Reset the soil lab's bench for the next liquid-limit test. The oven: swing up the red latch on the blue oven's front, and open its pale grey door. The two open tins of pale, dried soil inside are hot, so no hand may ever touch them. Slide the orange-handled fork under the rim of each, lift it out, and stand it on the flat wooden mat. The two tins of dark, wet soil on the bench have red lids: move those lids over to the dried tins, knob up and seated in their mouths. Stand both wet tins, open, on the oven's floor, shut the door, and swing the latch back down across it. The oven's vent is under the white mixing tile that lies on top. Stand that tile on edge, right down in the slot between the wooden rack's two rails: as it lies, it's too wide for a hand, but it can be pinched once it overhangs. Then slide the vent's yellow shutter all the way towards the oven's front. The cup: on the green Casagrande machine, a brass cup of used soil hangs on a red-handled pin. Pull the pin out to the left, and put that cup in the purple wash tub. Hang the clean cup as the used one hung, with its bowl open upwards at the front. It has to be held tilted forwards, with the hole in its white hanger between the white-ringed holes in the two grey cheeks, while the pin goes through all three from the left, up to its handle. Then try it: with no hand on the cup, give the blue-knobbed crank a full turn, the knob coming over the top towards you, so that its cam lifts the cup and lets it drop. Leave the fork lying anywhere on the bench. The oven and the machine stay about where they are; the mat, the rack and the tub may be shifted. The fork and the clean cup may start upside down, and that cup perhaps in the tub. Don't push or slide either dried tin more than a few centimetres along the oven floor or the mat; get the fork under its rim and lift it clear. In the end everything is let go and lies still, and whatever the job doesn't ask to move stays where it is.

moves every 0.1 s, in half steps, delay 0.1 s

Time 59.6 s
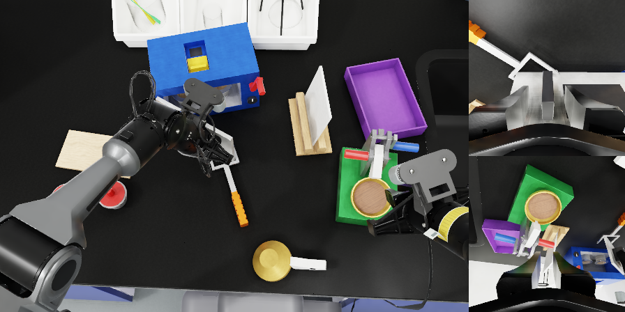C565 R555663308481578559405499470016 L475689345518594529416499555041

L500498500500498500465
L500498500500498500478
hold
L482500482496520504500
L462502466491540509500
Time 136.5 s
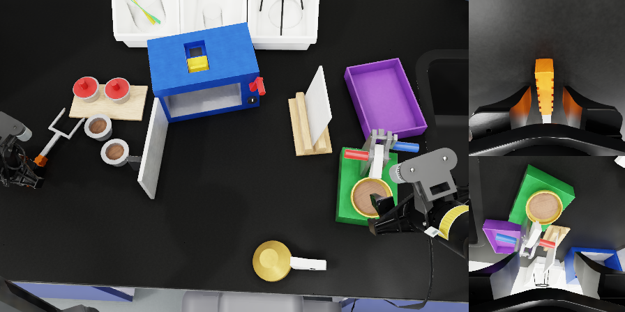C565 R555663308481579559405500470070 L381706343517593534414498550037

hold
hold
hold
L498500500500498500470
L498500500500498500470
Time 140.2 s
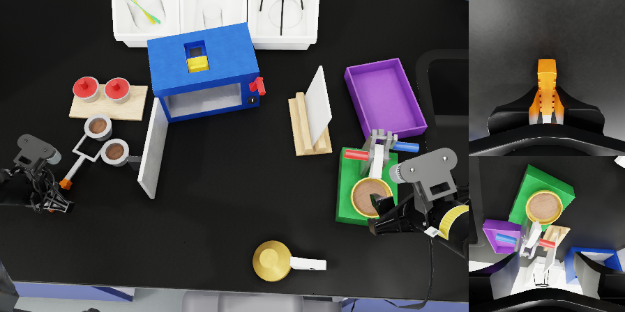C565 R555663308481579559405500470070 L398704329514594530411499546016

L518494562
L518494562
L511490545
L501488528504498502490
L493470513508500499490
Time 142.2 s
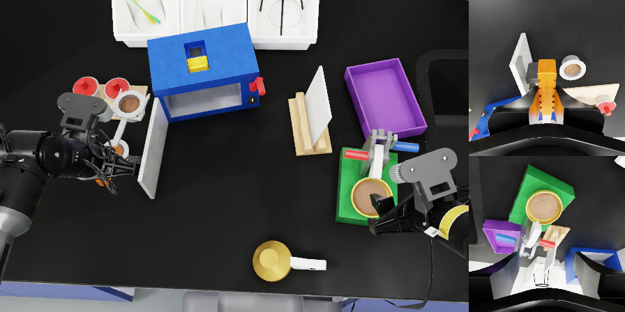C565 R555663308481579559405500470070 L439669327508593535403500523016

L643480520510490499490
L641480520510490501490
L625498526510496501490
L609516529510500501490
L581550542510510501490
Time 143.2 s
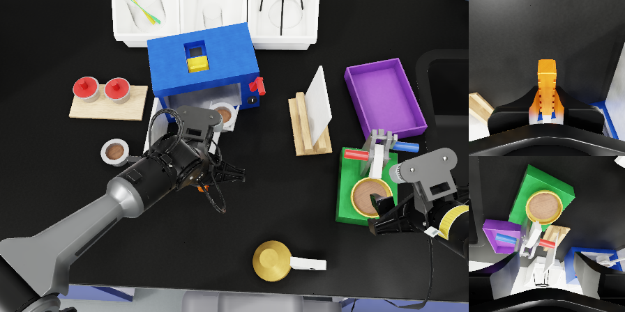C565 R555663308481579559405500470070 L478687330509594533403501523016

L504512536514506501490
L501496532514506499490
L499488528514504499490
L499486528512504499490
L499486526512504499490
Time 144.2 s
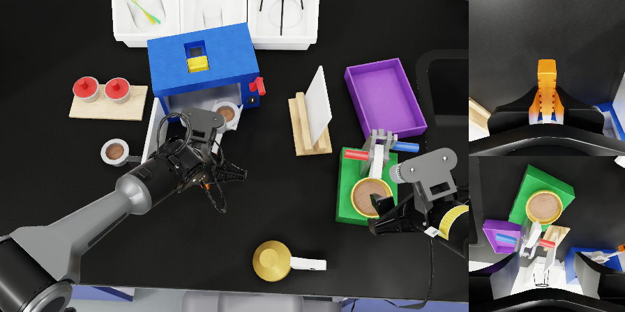C565 R555663308481579559405500470070 L478692334510592537404499526016

L504494504
L502496502
hold
hold
hold
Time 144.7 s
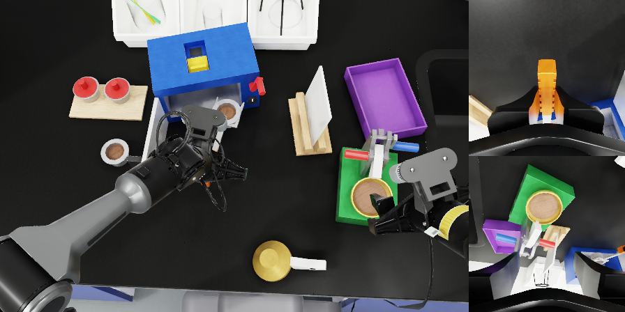C565 R555663308481579559405500470070 L478691335510592538404499527016

L508502501500490500490
L516502502500480500490
L529508509500456500490
L539512510498438500490
L527510529498446502490
L511504547500460502490
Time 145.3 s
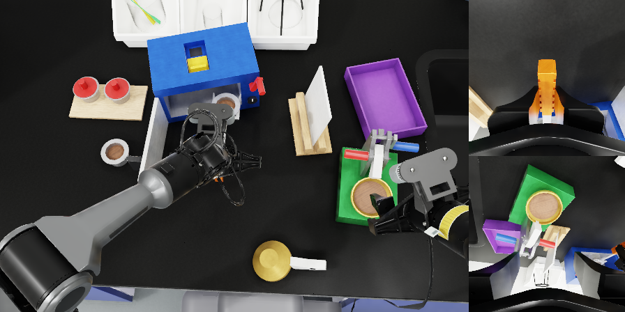C565 R555663308481579559405500470070 L484691338503591540400501505016

L493498565500480504490
L485494574500490504490
L476494577501494506490
L477494573
L483508548
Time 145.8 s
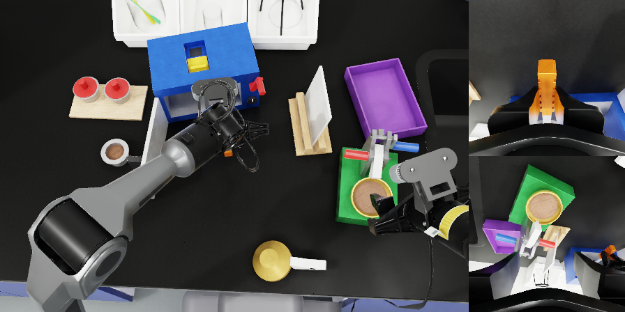C565 R555663308481579559405500470070 L486692353498591542400502493016

L488520523
L490532505
L496536498
L497528490
L496520480
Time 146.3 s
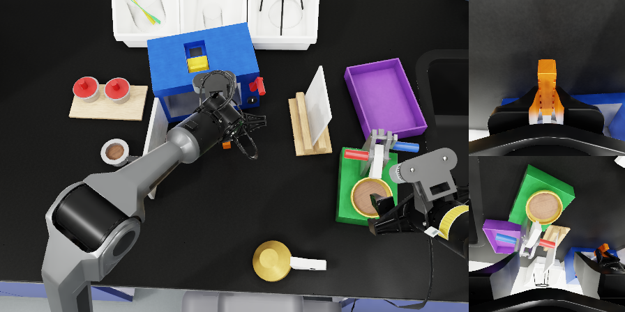C565 R555663308481579559405500470070 L485698358497591541400500493016

L496510456
L499506434
L499502416498500502490
L499498412
L498496404
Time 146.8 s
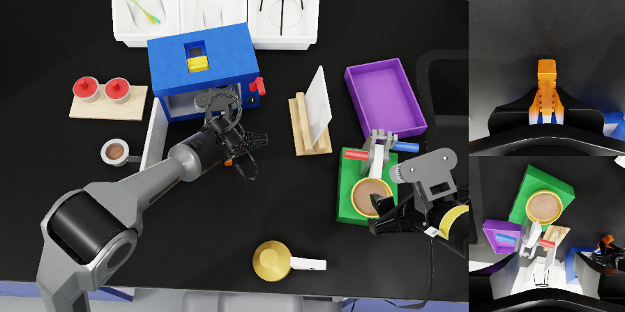C565 R555663308481579559405500470070 L486702349497592540400500493016

L497496396498500504490
L477452412501504506490
L457408430501508506490
L437366450501510508490
L425352453497514510490
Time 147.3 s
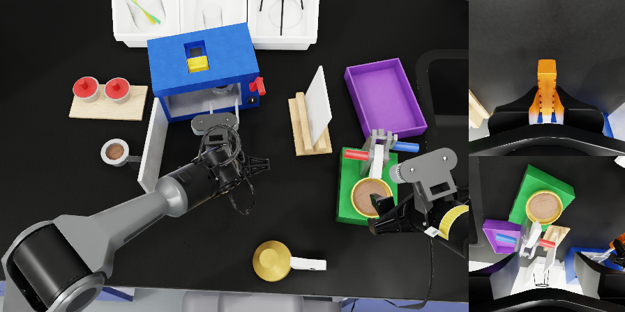C565 R555663308481579559405500470070 L485692335501590543400503497016

L401382456495514511490
L381410460495516511490
L351460461493516511490
L331500459491518511490
L323522458491518509490
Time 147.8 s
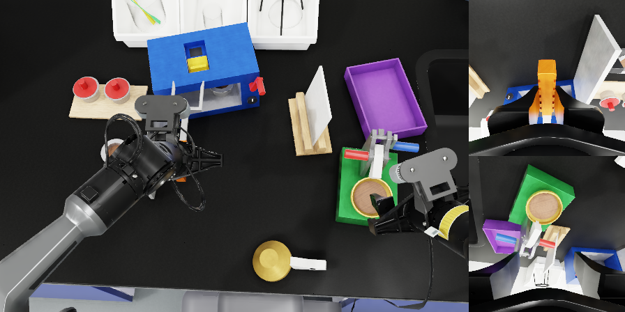C565 R555663308481579559405500470070 L464668328504590544400501507016

L327526461491520507490
L332522465494520505490
L336520464494522503490
L359546460494524501490
L383572456490526499490
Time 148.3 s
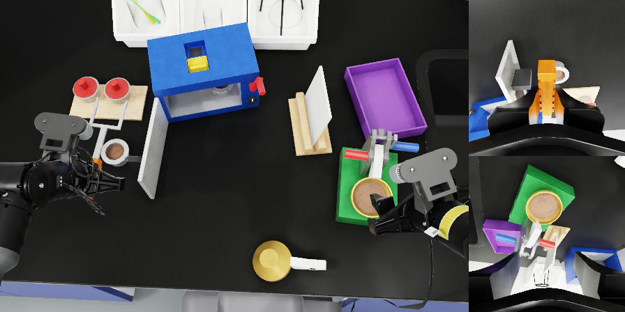C565 R555663308481579559405500470070 L425669321503590543402496517016

L423622450487528495490
L451654451487528493490
L471664457487524491490
L480656460489520491490
L493616471491514489490
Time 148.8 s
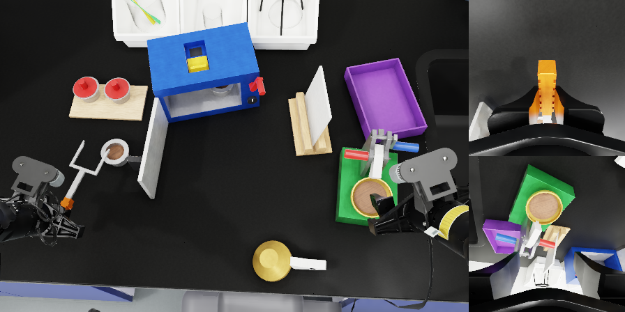C565 R555663308481579559405500470070 L407691311507593536407493536016

L504586478493508489490
L515554484493502487490
L523536488492498483490
L529526489492496481490
L531524489492496481490
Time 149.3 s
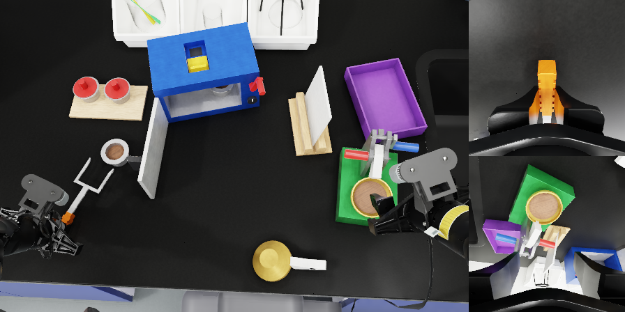C565 R555663308481579559405500470070 L403702309506593535410490543016

L531524489492494481490
L531524487492494481490
L527518489492496483490
L519512492495498488490
L512506495497500492490
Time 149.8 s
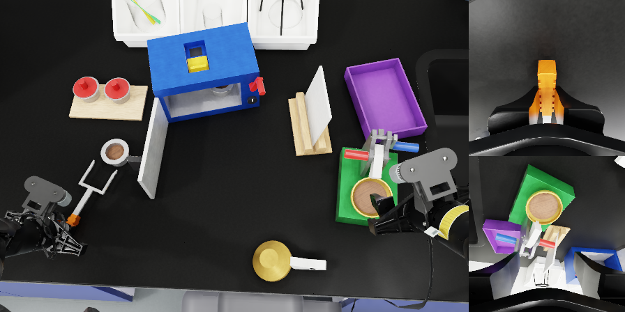C565 R555663308481579559405500470070 L405704308511593534409496541016

L508502495
L506502495
L504500498
hold
hold
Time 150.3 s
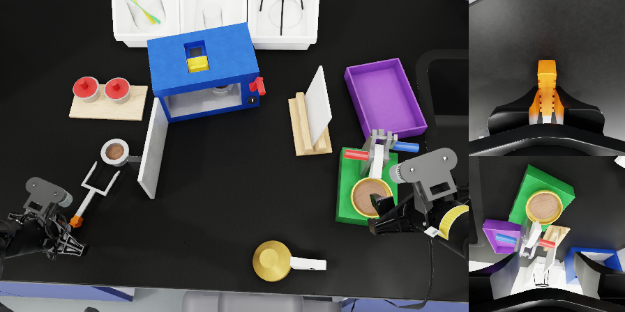C565 R555663308481579559405500470070 L407704307513593533409499541016

hold
hold
L506498516498500502490
L513496531496500504490
L515494547
L512492557
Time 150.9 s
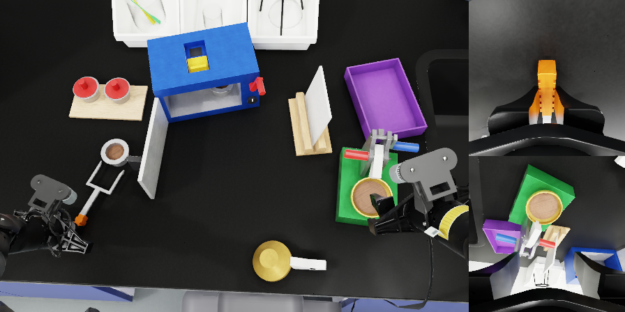C565 R555663308481579559405500470070 L409705309515594531409501541016

L510492561505498506490
L510492563507500507490
L510492563507500507490
L511490565507500507490
L505488552507500505490
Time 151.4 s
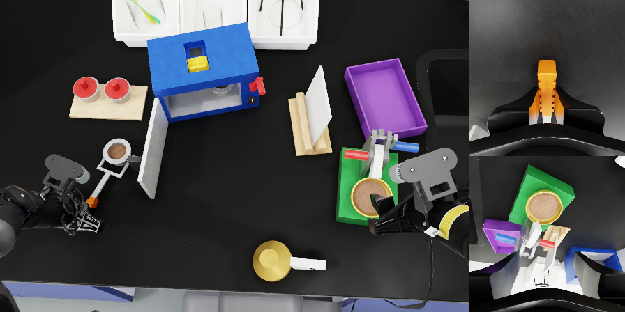C565 R555663308481579559405500470070 L413705318515595529409501541016

L498484538509500507490
L490466523515500505490
L487450515518498502490
L494424519520496502490
L504404524518492500490
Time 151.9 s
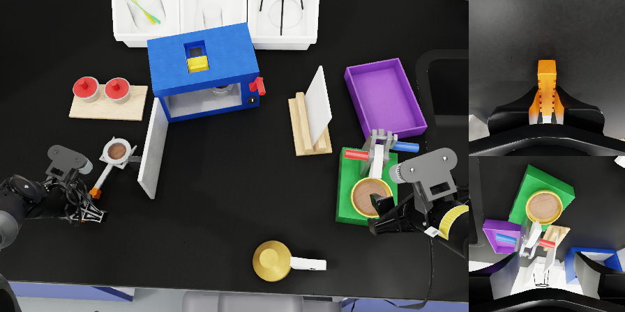C565 R555663308481579559405500470070 L414703322515594532409501541016

L517382532516486500490
L524370538512482503490
L528364537511480505490
L528362535511478505490
L541376532510478503490
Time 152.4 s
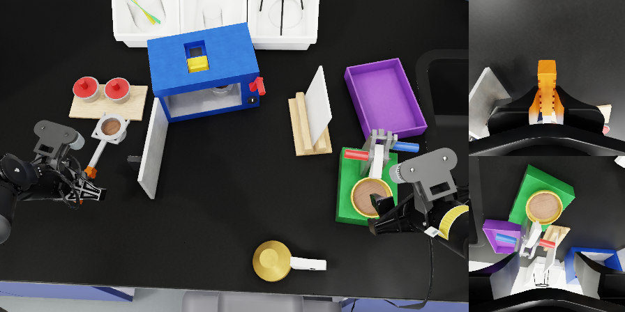C565 R555663308481579559405500470070 L419683326513593535405502532016

L555388529512478503490
L587416521512482503490
L610436517514484503490
L628452515516486502490
L636456516516486500490
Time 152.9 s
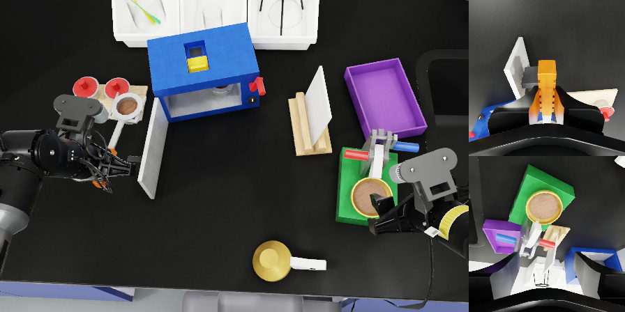C565 R555663308481579559405500470070 L437670327508594533402501522016

L639460518518486500490
L639462518518486500490
L623482524518490498490
L607500529518496498490
L582534538518504498490
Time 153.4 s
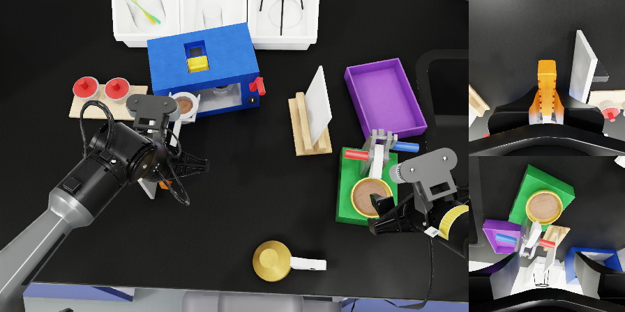C565 R555663308481579559405500470070 L464670326504595532401500514016

L569556545522510496490
L547562551522512496490
L533564549520510496490
L521540544520508496490
L514518541522506496490
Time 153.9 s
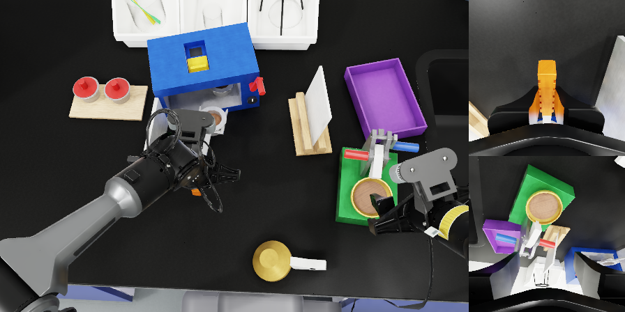C565 R555663308481579559405500470070 L474688329504595531401499516016

L510492537521506494490
L507476533521506494490
L507468531522506496490
L507466529520506496490
L507466529520506496490
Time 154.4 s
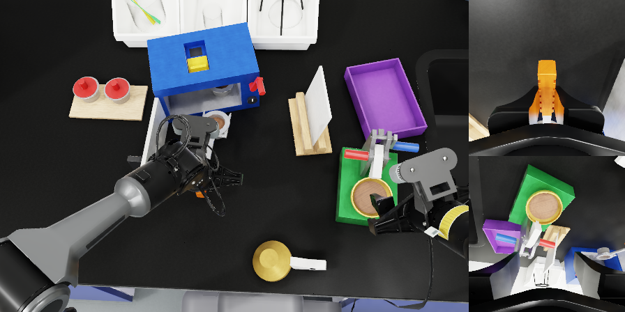C565 R555663308481579559405500470070 L475693330504595531401499517016

L507464529520506496490
L506468523518506496490
L506472518512504497490
L505482510508500497490
L505490506
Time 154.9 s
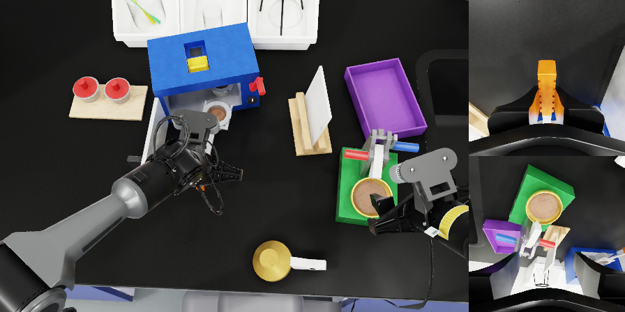C565 R555663308481579559405500470070 L475691333506592538402498519016

L502492504
L502494504
L502496502
hold
hold
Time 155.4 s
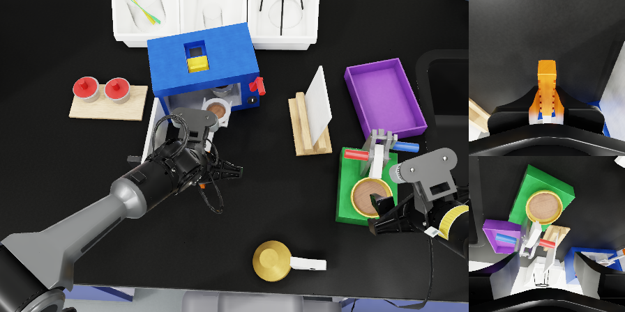C565 R555663308481579559405500470070 L475690333506592539402499518016

hold
L502502500500492500490
L504504498500484500490
L502512496498460500490
L499522492496440502490
L492528501494434505490
L485526512494438505490
